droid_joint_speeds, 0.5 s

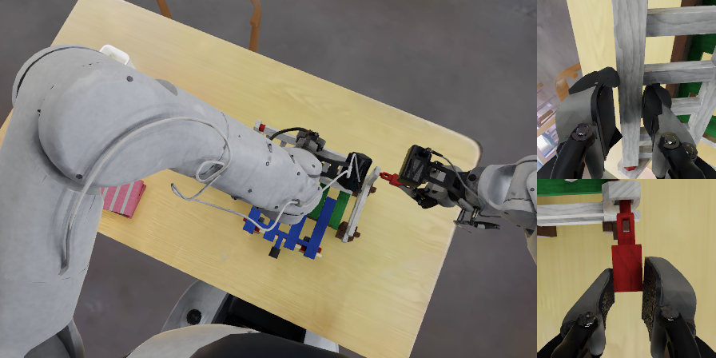R joints -2 -43 -7 -77 -27 -53 29, 479 -150 158, 3 60 -80, 100 -3 1, 20. L joints -34 -89 55 -102 6 19 -35, 472 64 158, 56 0 -83, -83 -1 -56, 16. Camera 204 42 920, 22 9 -97, 39 -92 0

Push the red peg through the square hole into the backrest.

[0.10, -0.05, -0.16, -0.02, 0.05, 0.08, -0.06, 1.00, 0.00, 0.00, 0.00, 0.00, 0.00, 0.00, 0.00, 1.00]
